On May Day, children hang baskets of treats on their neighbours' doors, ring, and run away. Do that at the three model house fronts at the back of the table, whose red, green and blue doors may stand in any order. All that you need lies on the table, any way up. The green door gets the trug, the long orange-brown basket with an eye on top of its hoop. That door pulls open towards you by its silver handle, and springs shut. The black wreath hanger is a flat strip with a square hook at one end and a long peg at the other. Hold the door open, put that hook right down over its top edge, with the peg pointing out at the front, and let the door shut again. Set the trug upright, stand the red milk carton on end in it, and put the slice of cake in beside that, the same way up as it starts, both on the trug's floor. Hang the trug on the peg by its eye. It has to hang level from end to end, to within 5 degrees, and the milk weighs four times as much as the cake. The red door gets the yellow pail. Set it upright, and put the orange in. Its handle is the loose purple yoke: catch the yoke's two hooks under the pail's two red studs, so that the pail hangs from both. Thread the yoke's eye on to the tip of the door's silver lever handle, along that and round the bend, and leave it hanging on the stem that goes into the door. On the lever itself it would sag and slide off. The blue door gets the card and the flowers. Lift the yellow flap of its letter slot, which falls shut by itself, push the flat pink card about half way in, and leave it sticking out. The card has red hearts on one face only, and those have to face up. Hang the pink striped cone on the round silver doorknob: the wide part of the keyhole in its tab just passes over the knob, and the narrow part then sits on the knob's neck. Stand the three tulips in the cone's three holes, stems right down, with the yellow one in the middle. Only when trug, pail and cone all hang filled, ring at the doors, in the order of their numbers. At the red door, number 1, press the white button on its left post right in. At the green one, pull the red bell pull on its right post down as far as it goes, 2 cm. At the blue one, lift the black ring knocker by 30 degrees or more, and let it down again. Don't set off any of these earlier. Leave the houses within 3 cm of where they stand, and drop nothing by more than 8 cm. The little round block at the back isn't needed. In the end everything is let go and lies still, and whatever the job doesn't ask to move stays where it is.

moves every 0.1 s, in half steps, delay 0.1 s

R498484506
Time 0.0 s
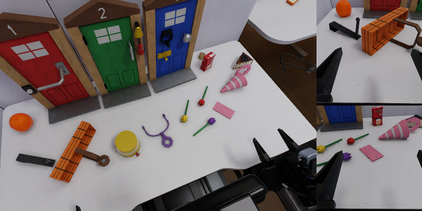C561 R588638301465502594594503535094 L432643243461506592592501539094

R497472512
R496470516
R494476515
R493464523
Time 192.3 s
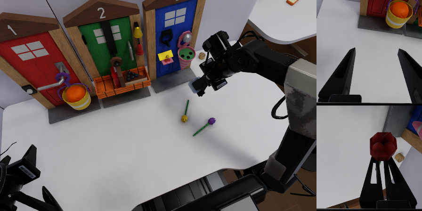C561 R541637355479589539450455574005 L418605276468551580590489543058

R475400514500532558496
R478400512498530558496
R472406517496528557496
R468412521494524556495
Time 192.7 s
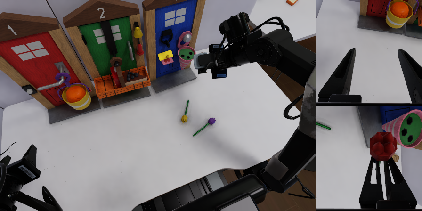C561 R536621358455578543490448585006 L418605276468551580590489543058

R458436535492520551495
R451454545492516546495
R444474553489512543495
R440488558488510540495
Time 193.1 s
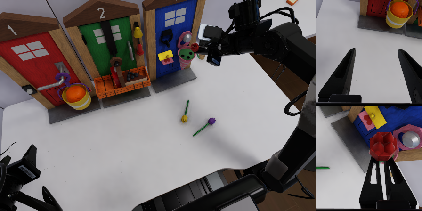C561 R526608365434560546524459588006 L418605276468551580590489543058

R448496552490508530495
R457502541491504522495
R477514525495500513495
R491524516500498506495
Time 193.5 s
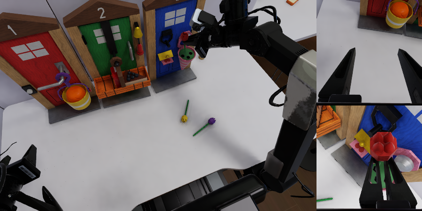C561 R519607372427551545533469589006 L418605276468551580590489543058

R500518506
R502506501
R498494499
R498492499
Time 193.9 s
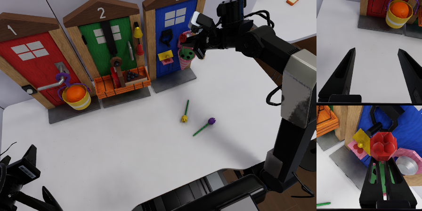C561 R518611374426551545534470589006 L418605276468551580590489543058

R499492497
R499494497
R498494499
R498496499
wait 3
R502506501
R503514503
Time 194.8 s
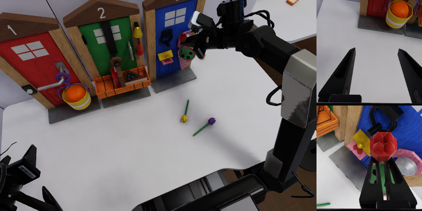C561 R518610374426550545534470589006 L418605276468551580590489543058

R505522504
R506522507
R504520506
R504518506
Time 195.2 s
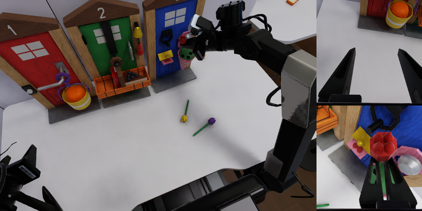C561 R518613375425549545534470589006 L418605276468551580590489543058

R504520506
R504520506
R504520506
R505516504
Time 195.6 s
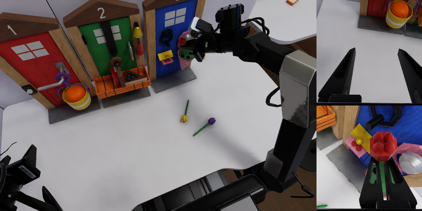C561 R519616376425549545534470589006 L418605276468551580590489543058

R503510503
R503508503
R501506503
R502504501
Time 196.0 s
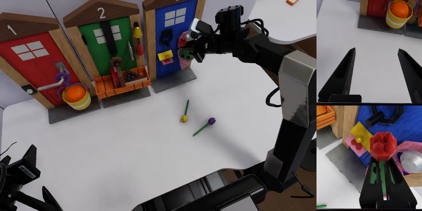C561 R519617376425549545534470589006 L418605276468551580590489543058

R502504501
R502506501
R501506503
R501502503
hold
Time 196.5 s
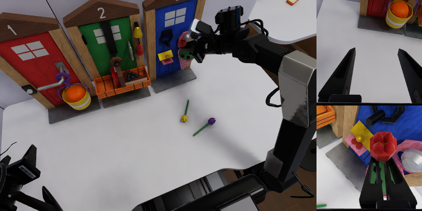C561 R519617376426550545534470589006 L418605276468551580590489543058

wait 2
R501510503
R502518505
R503514503
R503516503
R502512505
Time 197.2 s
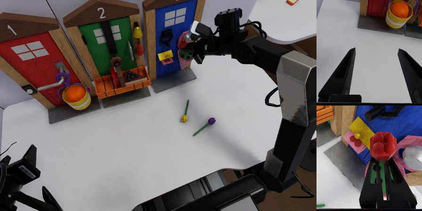C561 R519619377426550545534470589006 L418605276468551580590489543058

R502514505
R502514505
R501516503
R501516503
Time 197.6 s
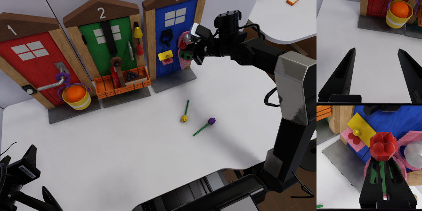C561 R520622378426550545534470589006 L418605276468551580590489543058

R501512503
R501506503
hold
hold
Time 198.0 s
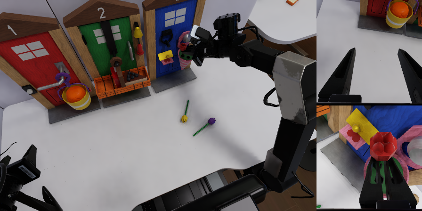C561 R520624378426550545534470589006 L418605276468551580590489543058

hold
R500500500501500498514
R500500500501500498514
R498500499500500500511
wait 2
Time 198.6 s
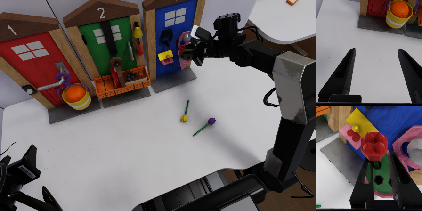C561 R520624378426550545533469589018 L418605276468551580590489543058

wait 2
R515488489
R531476478
R541470469502498496507
R544464466505496493507
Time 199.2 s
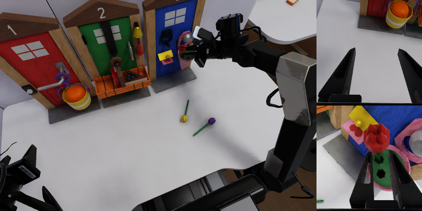C561 R523623376426551544533470590020 L418605276468551580590489543058

R529486460508486481500
R514504454512476470500
R501526449514468460500
R493542443513464453500
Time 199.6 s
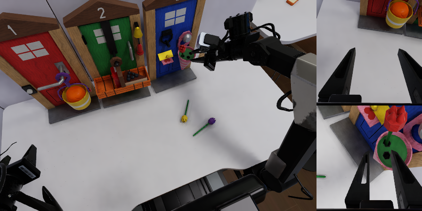C561 R528624368430561539515460590025 L418605276468551580590489543058

R490548440511462451500
R490546440513460451500
R490550440512458449500
R491550438512460449500
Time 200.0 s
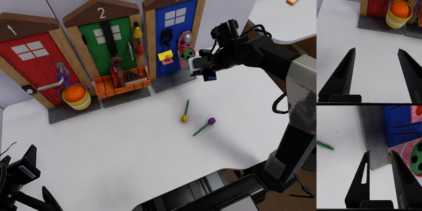C561 R528633357446579530475451584025 L418605276468551580590489543058

R489552437512460449500
R490552435512458449500
R490552435512458449500
R491554436512458449500
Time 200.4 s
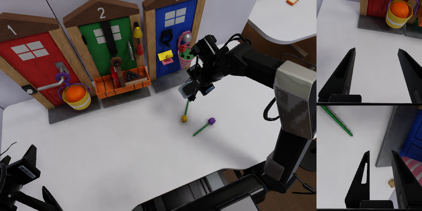C561 R528642347470591528437459566025 L418605276468551580590489543058

R492554434512458449500
R492554434512458449500
R493550439511460453500
R493546443510464454500
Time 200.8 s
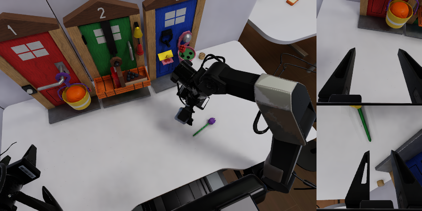C561 R527653335497594534409483539025 L418605276468551580590489543058

R496536457508474464500
R495530465504480474500
R497518481502488486500
R499508491500494494500
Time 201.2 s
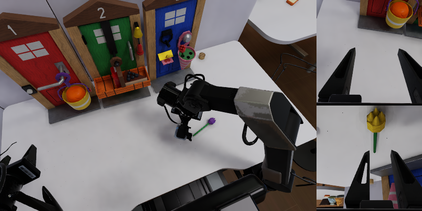C561 R526657329509592539403498526025 L418605276468551580590489543058

hold
hold
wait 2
R505518509
R508532516502502501500
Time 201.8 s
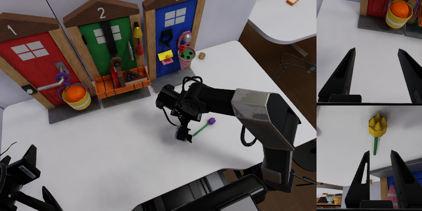C561 R526659329510592539403500524025 L418605276468551580590489543058

R511536520
R509522515
R506518511
R504518512
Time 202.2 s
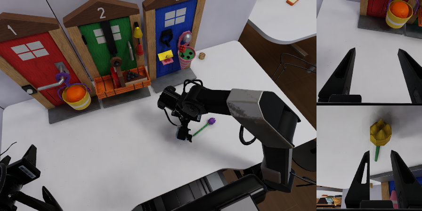C561 R527664331510591540403500525025 L418605276468551580590489543058

R505522513
R507518509
R505516509
R503516508
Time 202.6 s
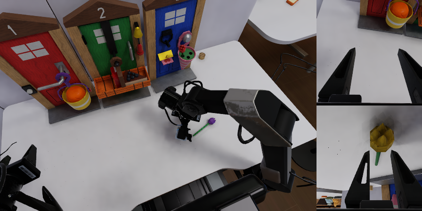C561 R528667332510591540403500525025 L418605276468551580590489543058

R503518508
R503518508
R502510505500502500475
R503506503499502502475
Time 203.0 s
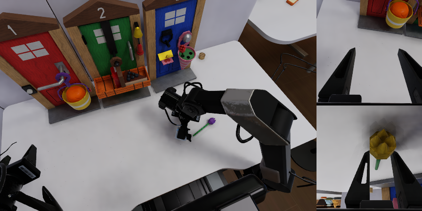C561 R528669333510591540403500525019 L418605276468551580590489543058

R501502503499500502488
R503500503
R502500505
R503500503
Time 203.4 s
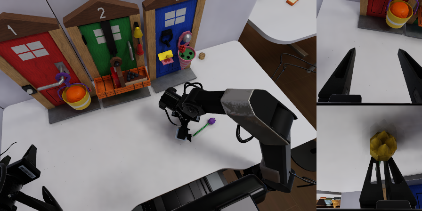C561 R528670334510591540403499525005 L418605276468551580590489543058

hold
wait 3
R499476502
R497452501
R498432504499506508496
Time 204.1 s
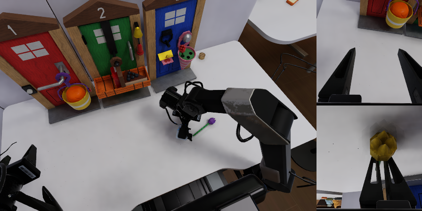C561 R529668333511591539403501525005 L418605276468551580590489543058

R499420508498512516496
R506418517492526531496
R510420523487536542496
R518420531485540548496
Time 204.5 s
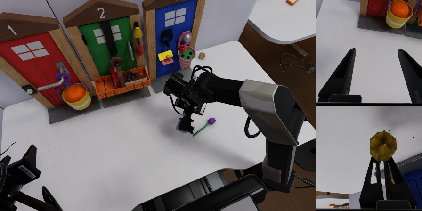C561 R529656334502595532407489536005 L418605276468551580590489543058

R519420532483542552496
R521418532484542554496
R521416532484542554496
R522414535486540555496
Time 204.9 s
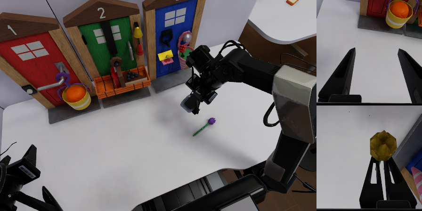C561 R531643339475595521430468563005 L418605276468551580590489543058

R521412539488538556496
R524412538486536555496
R526410537486534557496
R527412539487530557496
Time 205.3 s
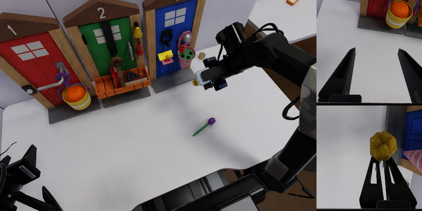C561 R534625346441579518469457584005 L418605276468551580590489543058

R526412541487528557496
R515432549488522551496
R504452560489518547496
R488474573487512542496
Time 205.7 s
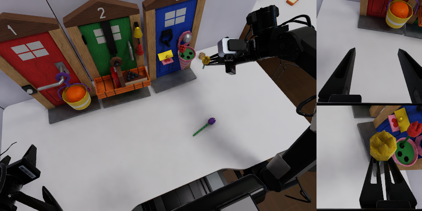C561 R536611353420556523496458591005 L418605276468551580590489543058

R479492582484508539496
R476504579487504531496
R481508568490500524496
R485524543492498514496
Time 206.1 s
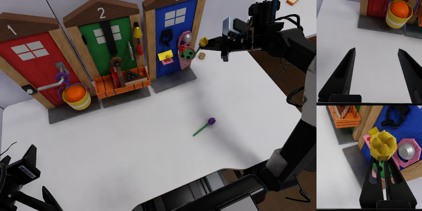C561 R532606367409535522510467594005 L418605276468551580590489543058

R486538529496500505496
R491530511
R495516502
R496502500
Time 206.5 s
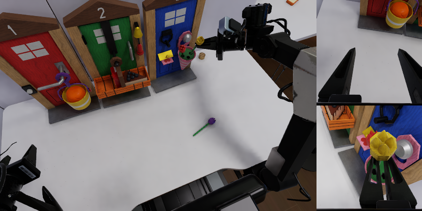C561 R530611372407531521511470595005 L418605276468551580590489543058

R496498500
R496500498
R496500498
R496498498
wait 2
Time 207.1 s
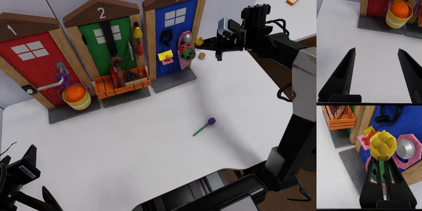C561 R530611372407532521511470595005 L418605276468551580590489543058

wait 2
R499508502
R498516504
R500518506
R499522508
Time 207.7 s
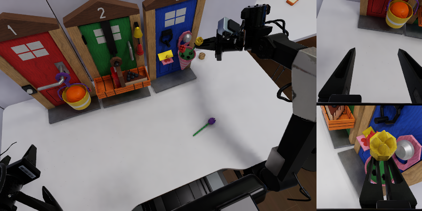C561 R530612372407531521511469595005 L418605276468551580590489543058

R500516506
R500516506
R500518506
R500516504
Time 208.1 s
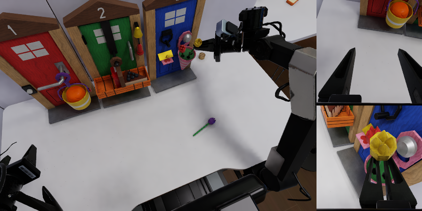C561 R529614373407531521511469595005 L418605276468551580590489543058

R498518504
R498516506
R498514504
R499510502
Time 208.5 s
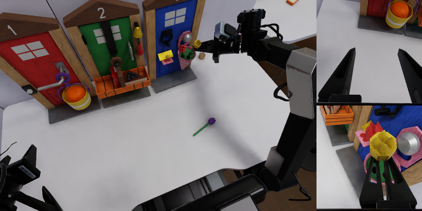C561 R529616374407531521511469595006 L418605276468551580590489543058

R499506502
R499504502
R501504503
R501504503
hold
R498512504
R498518506
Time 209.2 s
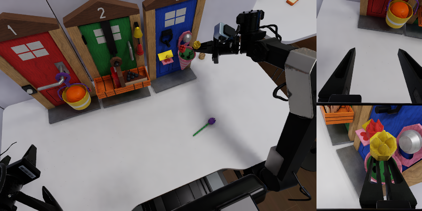C561 R529617374407531521511470595005 L418605276468551580590489543058

R497522507
R497522507
R498516506
R498514506
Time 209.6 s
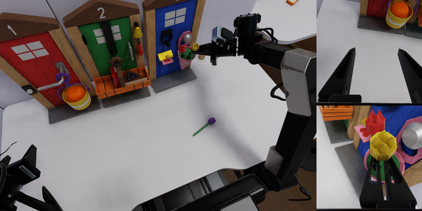C561 R529621375407531521511470595005 L418605276468551580590489543058

R498514506
R498514506
R498508504
hold
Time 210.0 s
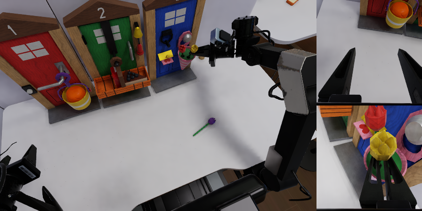C561 R528624376407531521511470595005 L418605276468551580590489543058

hold
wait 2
R500500500500500500514
R500500500500500500514
R500500500500500500511
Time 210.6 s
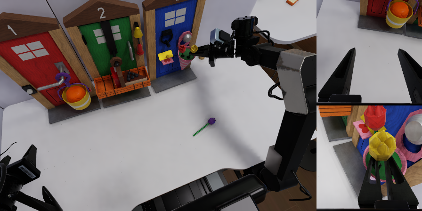C561 R528624376407531521511470595012 L418605276468551580590489543058

hold
hold
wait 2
R522490494
R544482488
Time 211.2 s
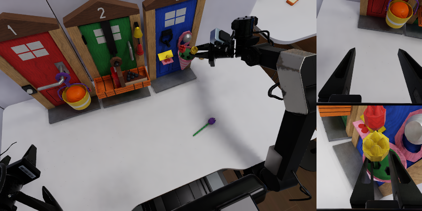C561 R528624376407532521511470595018 L418605276468551580590489543058

R558480485496506500508
R559478483491512501508
R543494470477524497500
R528506462465534495500
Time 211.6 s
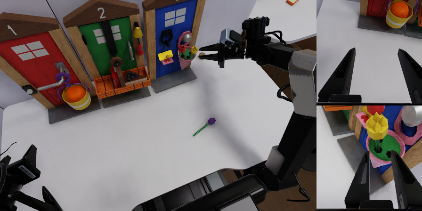C561 R537623373409534524516477596025 L418605276468551580590489543058

R517516453459540494500
R510516448455542495500
R508518443455542495500
R508520443455542493500
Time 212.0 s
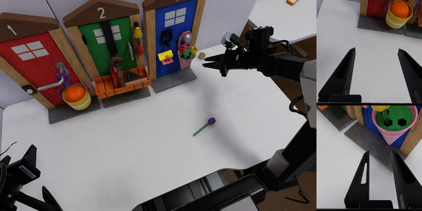C561 R542630365422550538549511587025 L418605276468551580590489543058

R508522443454542492500
R509522445453542494500
R508520447455542495500
R508520449455542495500
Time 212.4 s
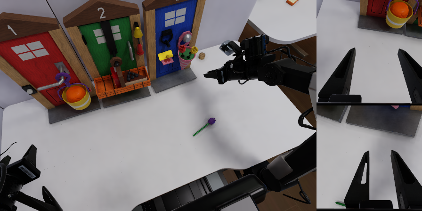C561 R544636356438567540574534558025 L418605276468551580590489543058

R507524451453542494500
R507528451451542493500
R506528453451542493500
R508530454452542491500
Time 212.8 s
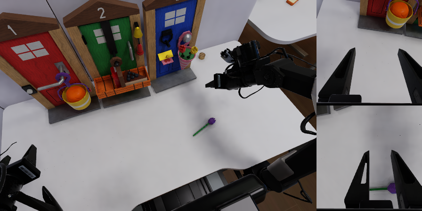C561 R547641347451581532587544522025 L418605276468551580590489543058

R508532454452542491500
R508534454449542492500
R508534454448542494500
R508534454448544494500
